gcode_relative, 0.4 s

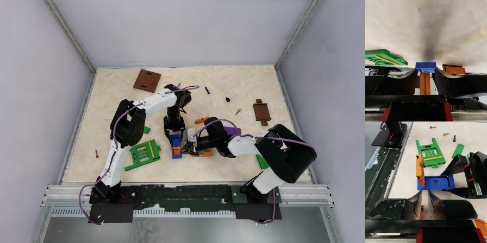R 183 0 58, -8 93 -36, 100 9 1, 14. L 248 40 39, -33 3 -94, 13 -99 -7, 46. Camera -108 -19 862, 48 3 -88, 0 -100 -3

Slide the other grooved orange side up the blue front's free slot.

T1 G91 G1 X0.4 Y4.8 Z11.3 A4.9 B1.0 C-0.1 S0.0
T2 G91 G1 X-1.7 Y-1.6 Z7.0 A-9.4 B-0.7 C-0.5 S34.1
